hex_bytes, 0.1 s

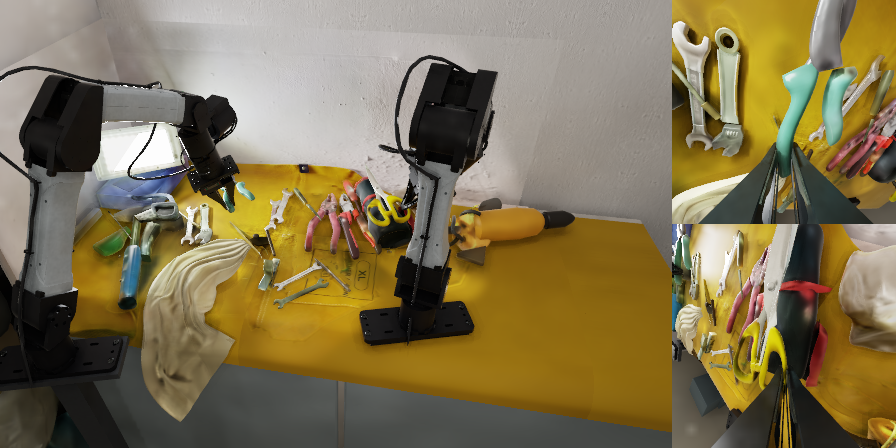R 149 607 833, -55 82 16, 79 46 40, 6. L -244 627 869, 21 97 9, 88 -23 41, 16. Camera 696, 0 62 78, 100 0 0

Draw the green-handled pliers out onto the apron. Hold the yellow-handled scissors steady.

7ED8188277FA7F77FCFFF7FF7EC8357F88007FAFFF
